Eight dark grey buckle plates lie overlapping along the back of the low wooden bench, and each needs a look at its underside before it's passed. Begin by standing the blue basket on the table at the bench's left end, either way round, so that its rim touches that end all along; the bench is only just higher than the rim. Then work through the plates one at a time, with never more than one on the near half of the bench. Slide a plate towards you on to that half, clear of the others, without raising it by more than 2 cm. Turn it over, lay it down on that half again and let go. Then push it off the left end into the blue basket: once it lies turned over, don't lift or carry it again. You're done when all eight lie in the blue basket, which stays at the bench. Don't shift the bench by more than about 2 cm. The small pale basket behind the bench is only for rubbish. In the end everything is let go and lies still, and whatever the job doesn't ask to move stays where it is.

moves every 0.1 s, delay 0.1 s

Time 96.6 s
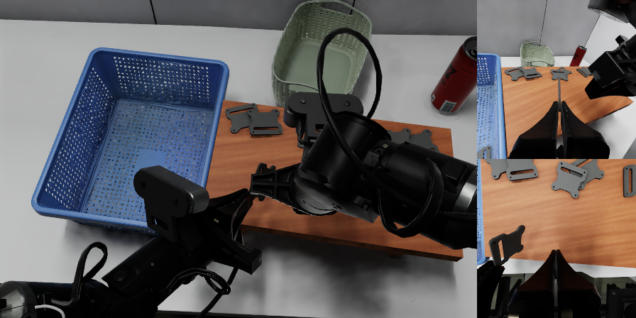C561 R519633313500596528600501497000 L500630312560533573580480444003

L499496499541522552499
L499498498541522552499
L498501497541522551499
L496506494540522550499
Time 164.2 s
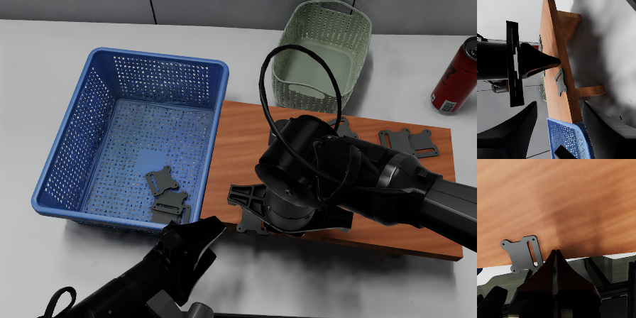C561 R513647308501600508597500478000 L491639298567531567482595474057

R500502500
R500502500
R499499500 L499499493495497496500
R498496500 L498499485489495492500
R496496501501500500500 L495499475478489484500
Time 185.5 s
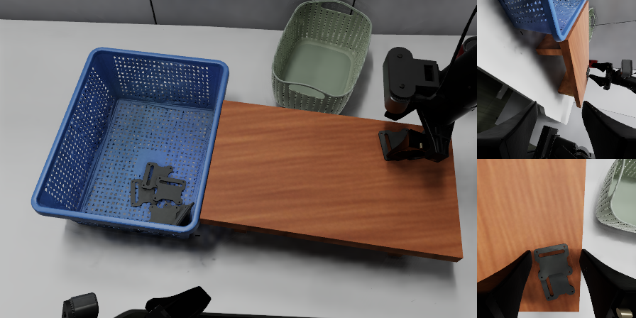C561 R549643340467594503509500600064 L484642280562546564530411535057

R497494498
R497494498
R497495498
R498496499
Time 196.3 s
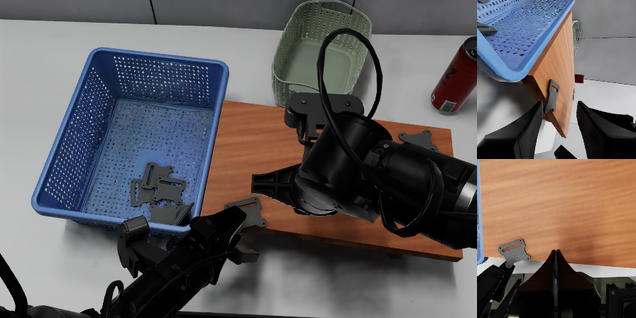C561 R519634313500596528600501497000 L495642307560533572519406528024

L500504500499501502477
L500504500499500501494
L500504499
L502491501503502505500
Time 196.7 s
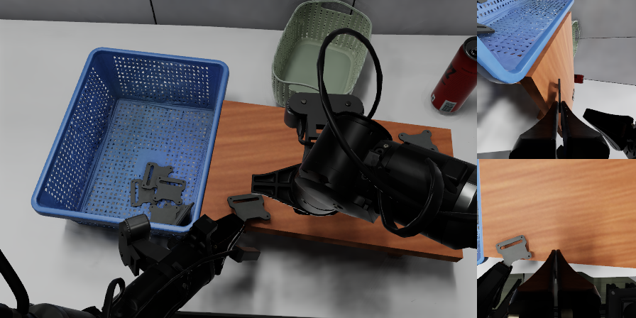C561 R519634313500596528600501497000 L495642308560534572519406528003

L504478504506504509500
L506471508518510524499
L507472510528514536499
L505482508536519546499
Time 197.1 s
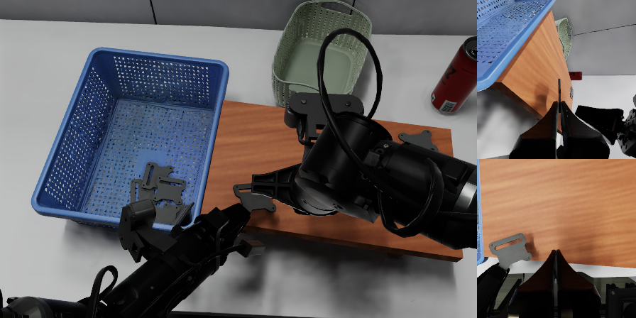C561 R519634313500596528600501497000 L498634310560533573540409509003

L503488505539521551499
L501494502541522553499
L501495501542522553499
L500497500542522553499
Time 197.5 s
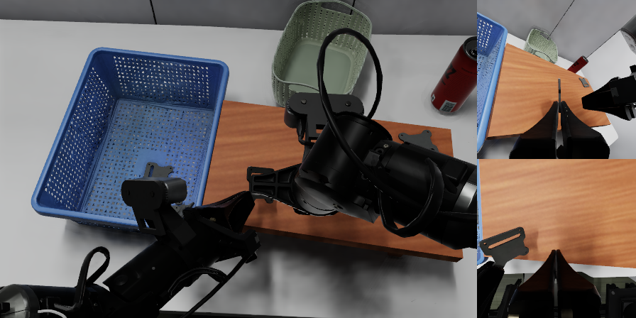C561 R519634313500596528600501497000 L499630311559534573575444465003

L500497500542522552499
L500498500542522552499
L500498500542522552499
L499499498542522552499
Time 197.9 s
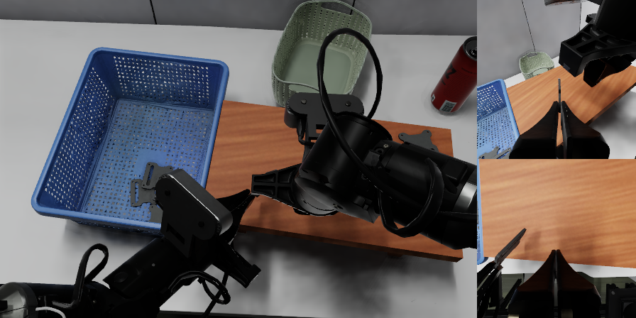C561 R519634313500596528600501497000 L501630311559532574573518434003

L498501497542522552499
L495507494540521551499
L493511492539521549499
L491518491532517540499
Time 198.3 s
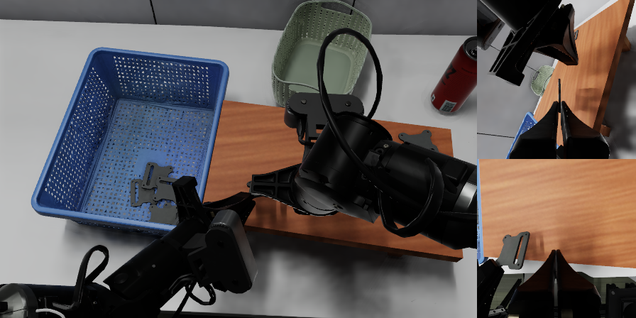C561 R519634313500596528600501497000 L501631309560531573526580445003

L491524491526513532499
L494525492517509521499
L495524494511506514499
R495502496497505500500 L497515496506503507499
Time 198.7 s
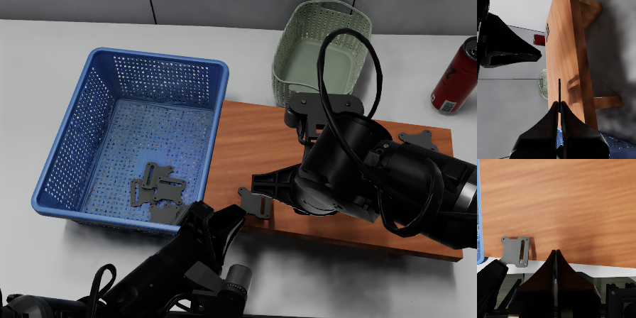C561 R519634313500596528600501497000 L499639307560531573489594469003

R491504493495510501500 L498508497503502503499
R486508491495515501500 L498502497501501501540
R482511490497517501500 L498502497500501501540
R482517490493516502500 L497502497500500501540
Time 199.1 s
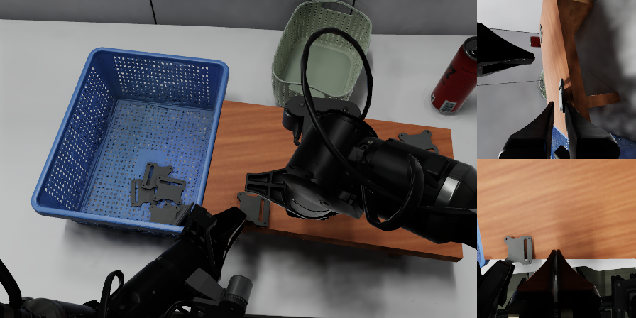C561 R517636311504597523599500484000 L499641306561531573485595473033

R483522490489515503500 L497502497500500501525
R487524493488510504500 L490499491500502500512
R492524496488507504500 L482495484500505500500
R494519500493504503500 L475492481500506500500
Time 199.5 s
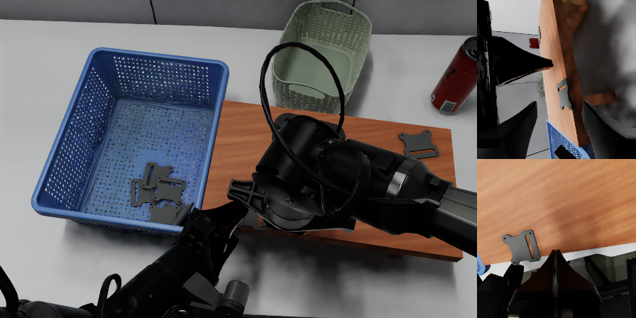C561 R514643307504599511596499472000 L497641304562531572484595473058

R495514501497502502500 L474492480500508500500
R495509501 L482497486499506501500
R497505501 L491501491499504501500
R497504501 L497502496
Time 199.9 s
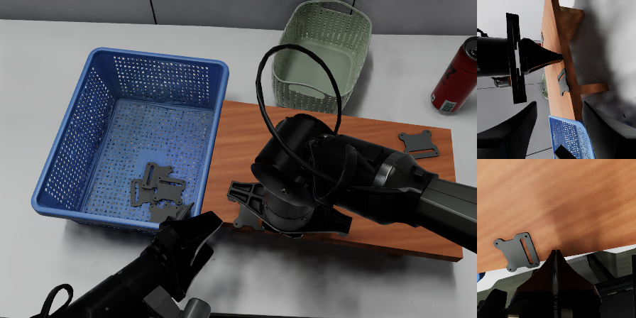C561 R513647307503600507595499469000 L490638299567530568482595475058

R497503501 L498501498
R497503501 L498501499
R497503501 L498501498
R498502501 L498501499
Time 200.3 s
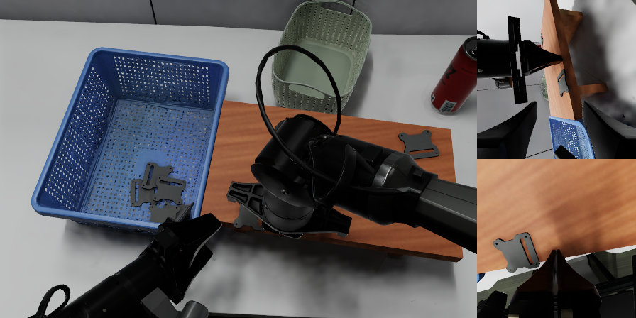C561 R513647307503600507595499469000 L490638299567530568482595475058

R498502501 L499501499
R498502501
R498502501
R498502501
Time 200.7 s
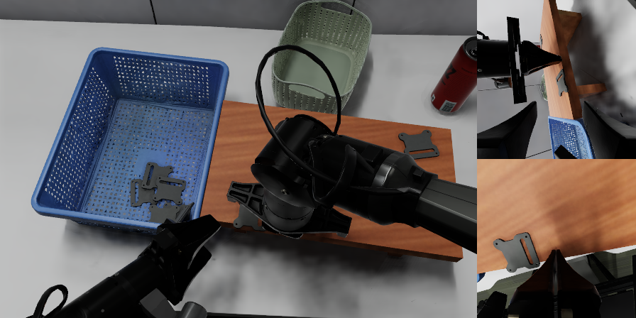C561 R513647307503600507595499469000 L490639299567531567482595475058

R497499502 L499500493494497496500
R495496503 L498500485488494492500
R494496504501499501500 L496500475477489484500
R493496504502499501500 L495500469469484477500
R494496504503499501500 L496500473461479469500
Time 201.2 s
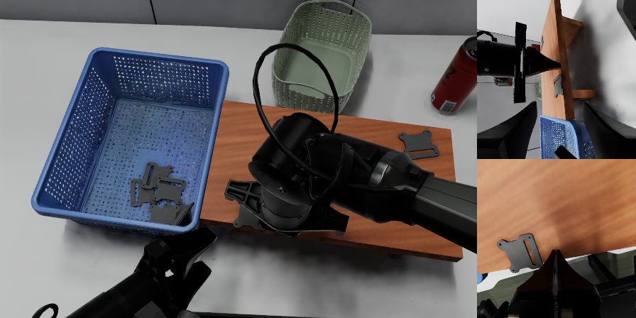C561 R512647308502600507595500469000 L489638291566535566497590456058

R494496504504498501500 L497499478457475463500
R493496505505498501500 L500497483456473458500
R492496506506498501500 L501496485456472457500
R487496507507499501500 L501495488457471456500
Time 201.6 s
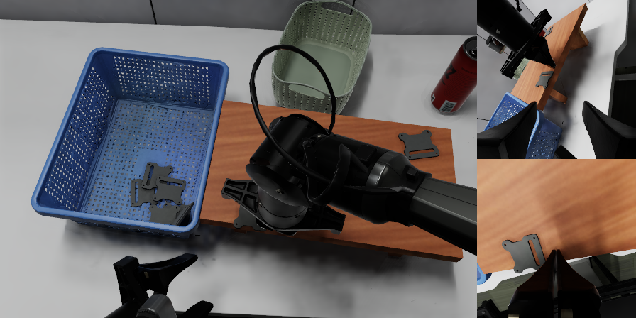C561 R511647309502600509595501470000 L487639286563542565538557427058

R481496508507500501500 L501495490457470455500
R476495509507500501500 L501496491457470455500
R473495509507499501500 L501496492457470455500
R475495508506496501500 L501497493458469455500
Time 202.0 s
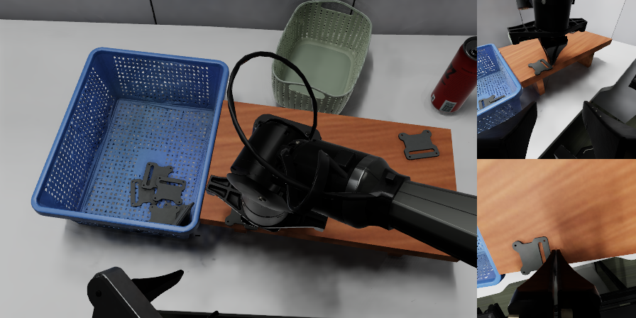C561 R504647311500599516595505470000 L485639282562545564576483438058

R478496508504494501500 L501498495458469456500
R478496507504491500500 L502499496459469456500
R477495507504489500500 L502501497459469456500
R475495507504487499500 L502501498462471459500
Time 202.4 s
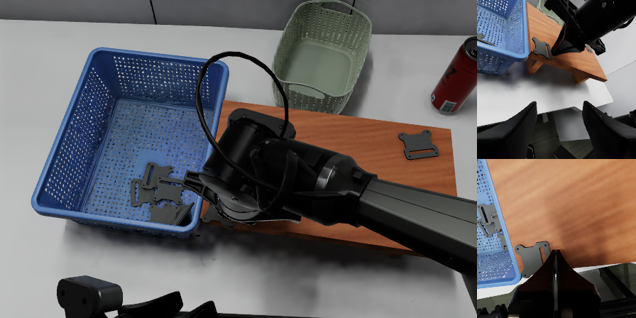C561 R498647314498598519597507475000 L484640281563546563570432481058

R474495508505487499500 L502501499465473462500
R474495508505487499500 L502500500475480471500
R475495507505488499500 L502499500482485478500
R477495506505488500500 L502498500491491488500
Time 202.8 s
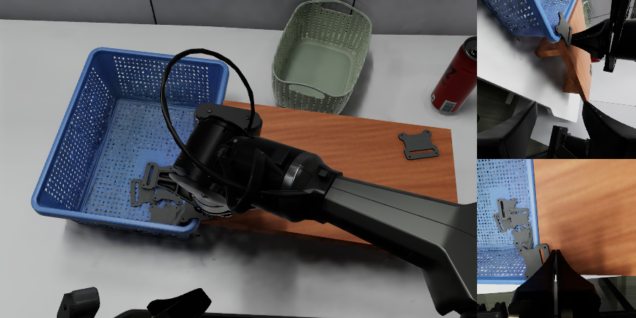C561 R489647317495597523599508487000 L484642280562547562538412528058

R479495506505488500500 L503498500497496495500
R484492505505485500500 L503498500
R487490504506483501500 L503498500
R494485505507483501514 L502498501
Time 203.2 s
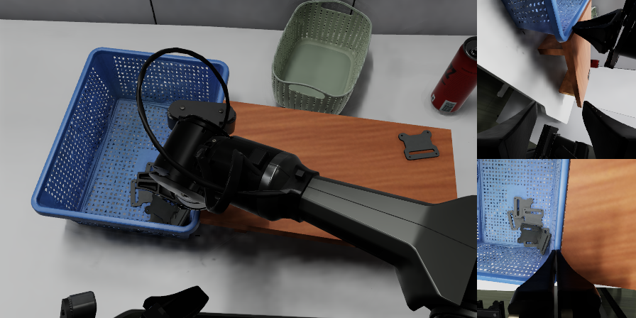C561 R482647319491596526600509503000 L484642280563547562530412536058

R498479507507484502506 L502498501
R523478511507489501522 L502498501
R544477515507494500520
R565481519506498499537
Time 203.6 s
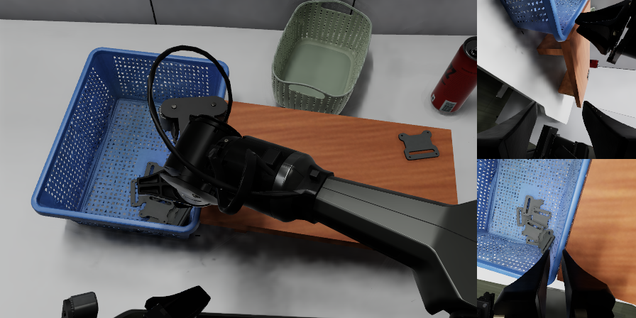C561 R484645321486595528598510517021 L484642280562546563530411535058

R575483521506499498527
R579486521506499498524
R580488521506499498512
R579490521506498498505
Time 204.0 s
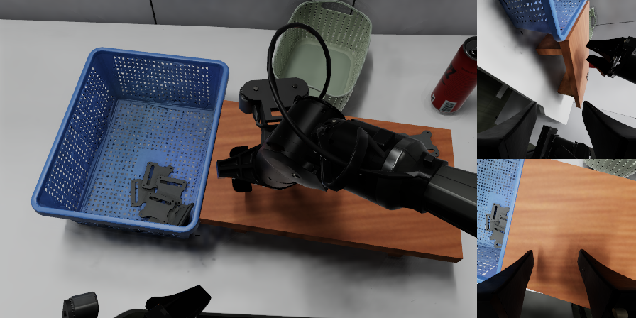C561 R513641328488594533598507516063 L484642280562546563530411535058

R578492520506498498500
R577494519505498498500
R577496519505498499500
R573498518505498498500
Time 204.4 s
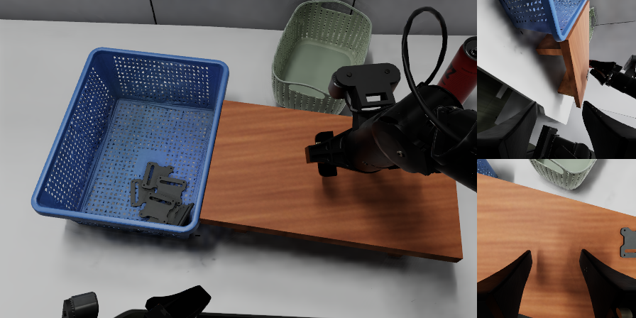C561 R537641333490593536599504516063 L484642280562546563530411535058

R569499517506498498500
R552498513505498499500
R538497510504498499500
R519495505503498499500
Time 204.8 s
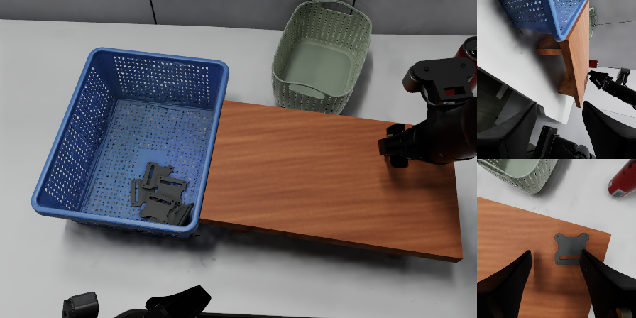C561 R559643338491592539599502516063 L484642280562546563530411535058

R508493502503498500500
R502493500
R501493499
R501493499
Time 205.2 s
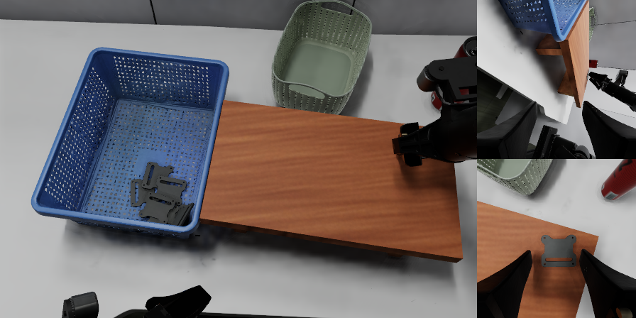C561 R562644339491591540598502518063 L484642280562546563530411535058

R501493500
R500494500
R500497500
R500498500
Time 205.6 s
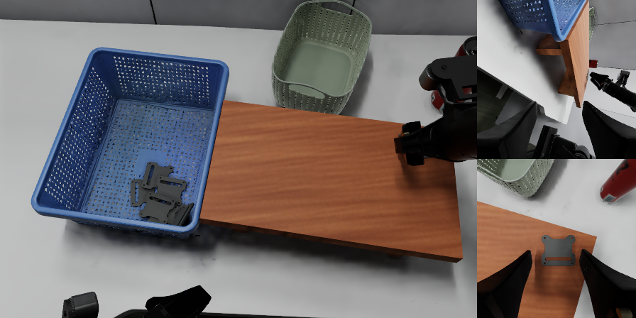C561 R562642339491590542598502518063 L484642280562546563530411535058

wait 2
R502504498499501499500
R504510496499502498500
R504513495
R503515496
